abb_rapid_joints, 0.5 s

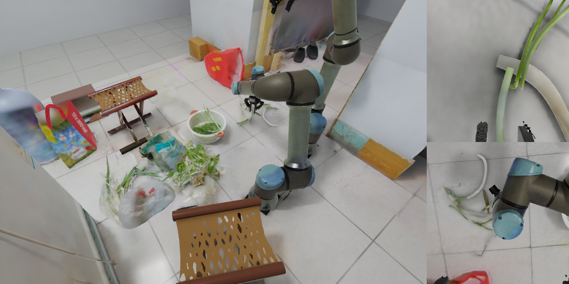R joints -61 -91 -26 -145 80 47, 360 -246 698, 20 -7 -98, 31 95 0, 87. L joints -127 -117 -95 -58 89 34, 412 -247 70, -2 -1 -100, 94 34 -2, 26. Camera -152 790 1014, 45 -49 -74, -74 -67 0
T_ROB_R: MoveAbsJ [-61.1,-90.6,-26.5,-145.2,80.4,46.8], vmax, fine, tool0;
T_ROB_R: g_MoveTo 87.1;
T_ROB_L: MoveAbsJ [-127.1,-117.2,-95.3,-58.2,88.6,34.0], vmax, fine, tool0;
T_ROB_L: g_MoveTo 26.1;

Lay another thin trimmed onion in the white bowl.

T_ROB_L: MoveAbsJ [-127.4,-120.0,-98.1,-52.4,89.3,34.3], vmax, fine, tool0;
T_ROB_L: g_MoveTo 25.7;
